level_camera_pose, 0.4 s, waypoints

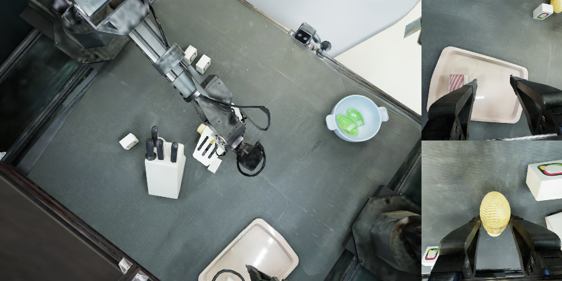R -4 742 131, -17 98 13, -59 0 -80, 34. L 74 662 -200, -32 83 45, 46 -28 84, 50. Camera 763, 0 99 15, 100 0 0
R499686283483598513441500420034 L518666200468583545546472584050

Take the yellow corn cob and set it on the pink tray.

R503675282482598512441499419024 L514660212488588546539462584051
